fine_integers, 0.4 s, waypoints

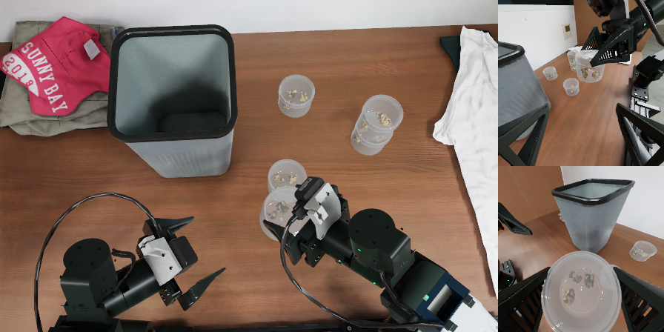R 209 -32 248, 61 68 -41, 72 -69 -8, 83. L 154 108 241, 49 -80 -34, -86 -50 -5, 95. Camera 26 37 922, 36 -1 -93, -4 -100 0
20895,-3172,24795,-21296,-8518,-13285,8263,15404,10831,24131,18939,-11349,13740,9520

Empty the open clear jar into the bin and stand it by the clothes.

14673,-1808,28744,-19365,-8701,-13361,4211,13014,6375,25747,16574,-13287,12734,9520
